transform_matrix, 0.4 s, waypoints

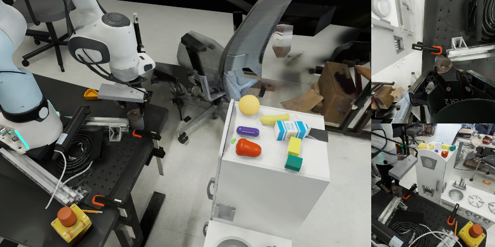R 256 186 67, -2 5 -100, -98 -18 1, 51. Camera 665 -429 744, -24 66 -72, 94 34 0
matrix: 0.180 -0.984 -0.017 0.256 -0.982 -0.180 0.049 0.186 -0.051 0.008 -0.999 0.067; gripper: 0.051

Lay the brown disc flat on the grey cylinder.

matrix: 0.176 -0.984 -0.019 0.258 -0.983 -0.177 0.051 0.189 -0.054 0.010 -0.999 0.065; gripper: 0.074
